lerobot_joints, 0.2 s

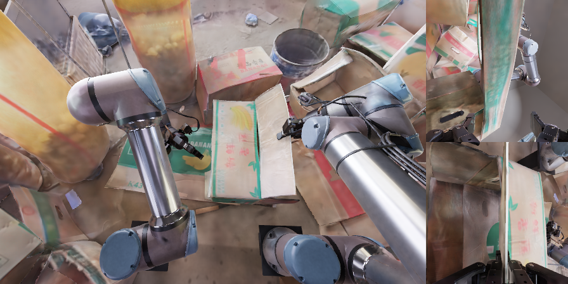R joints -90 -79 -128 -62 125 3, 374 -229 380, 1 58 -82, 3 82 58, 5. L joints -73 -147 -96 -143 61 299, 347 87 247, -62 -69 37, 4 45 89, 80. Camera 82 0 945, 42 3 -91, 3 -100 -1
{"right_j1.pos": -89.9, "right_j2.pos": -79.4, "right_j3.pos": -127.5, "right_j4.pos": -62.5, "right_j5.pos": 125.2, "right_j6.pos": 3.0, "right_grip.pos": 6, "left_j1.pos": -72.7, "left_j2.pos": -147.2, "left_j3.pos": -95.7, "left_j4.pos": -142.5, "left_j5.pos": 61.2, "left_j6.pos": 299.1, "left_grip.pos": 92}

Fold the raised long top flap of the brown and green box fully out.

{"right_j1.pos": -89.9, "right_j2.pos": -79.4, "right_j3.pos": -127.5, "right_j4.pos": -62.5, "right_j5.pos": 125.2, "right_j6.pos": 3.0, "right_grip.pos": 0, "left_j1.pos": -74.7, "left_j2.pos": -149.0, "left_j3.pos": -94.1, "left_j4.pos": -143.9, "left_j5.pos": 62.6, "left_j6.pos": 303.8, "left_grip.pos": 91}
